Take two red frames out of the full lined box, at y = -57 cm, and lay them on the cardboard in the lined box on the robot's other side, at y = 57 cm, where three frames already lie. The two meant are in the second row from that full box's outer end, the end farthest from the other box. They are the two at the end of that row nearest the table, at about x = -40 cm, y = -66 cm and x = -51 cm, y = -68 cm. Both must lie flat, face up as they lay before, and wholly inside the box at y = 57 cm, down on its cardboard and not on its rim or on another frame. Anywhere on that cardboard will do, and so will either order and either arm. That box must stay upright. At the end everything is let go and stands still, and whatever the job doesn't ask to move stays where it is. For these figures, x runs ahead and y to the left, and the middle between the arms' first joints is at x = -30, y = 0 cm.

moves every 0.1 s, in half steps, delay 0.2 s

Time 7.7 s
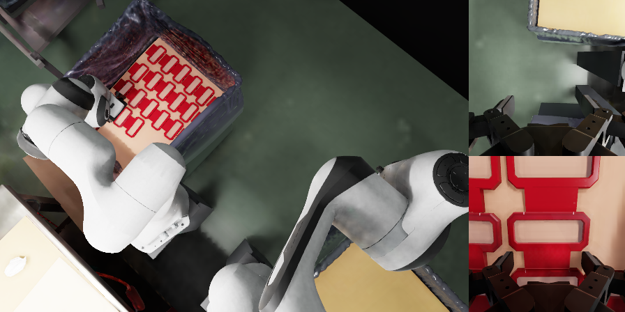C579 R373867368500600499442500419085e390709314 L573691265503600501433503426085e490610176

R500486503500500500460
R503490500500500500460
R501498499500500500460
R501500499500502500460
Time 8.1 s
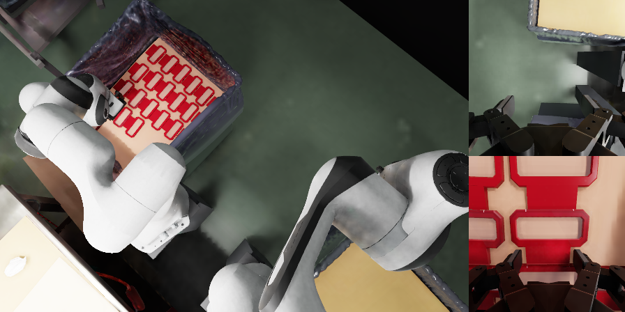C579 R373865368500600500442500419060e390707315 L573691265503600501433503426085e490610176

R501500499500500500460
R501500499500500500460
R501492499500500500460 L500496500
R501482499 L501492501
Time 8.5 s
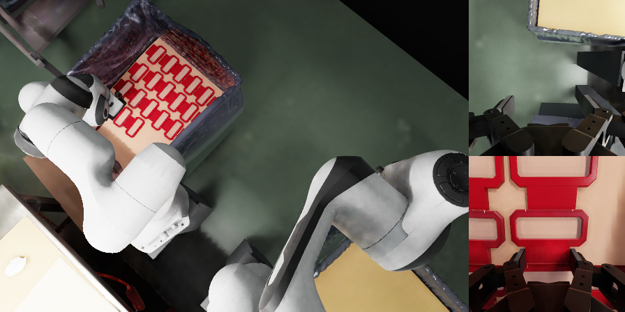C579 R373865368500600500442500419053e389707315 L573691265503600501433503426085e490610176

R501466499 L501482501
R501456499 L503476500
R513444496 L504470502
R526436496 L504468502
